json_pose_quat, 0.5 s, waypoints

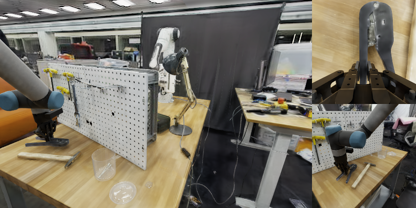R 524 381 36, 4 -7 -100, -91 -41 0, 13. Camera 157 -445 468, 84 45 -30, 48 -88 2
{"arm": {"position": [0.524, 0.381, 0.036], "rotation": [0.019, 0.840, -0.542, 0.034], "gripper": 0.013}}

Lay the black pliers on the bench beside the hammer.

{"arm": {"position": [0.525, 0.383, 0.031], "rotation": [0.019, 0.838, -0.545, 0.034], "gripper": 0.000}}
